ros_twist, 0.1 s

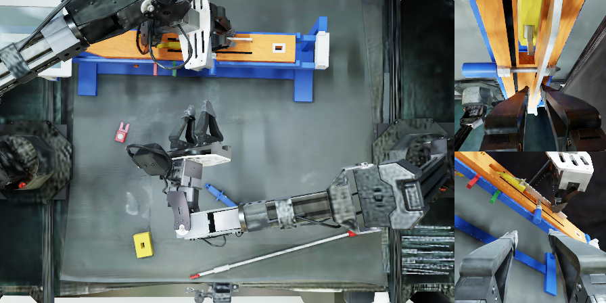R 102 40 216, 98 -5 -22, 10 -76 64, 34. L 237 -21 203, 3 -53 -85, 100 5 0, 12. Camera 10 -13 839, 2 0 -100, 0 -100 0

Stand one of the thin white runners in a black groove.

right_twist: {linear: {x: -0.017, y: 0.001, z: -0.028}, angular: {x: -0.40, y: 0.35, z: 0.13}}
right_gripper: {position: 0.024}
left_twist: {linear: {x: -0.015, y: 0.082, z: 0.105}, angular: {x: 0.03, y: 0.02, z: -0.01}}
left_gripper: {position: 0.011}
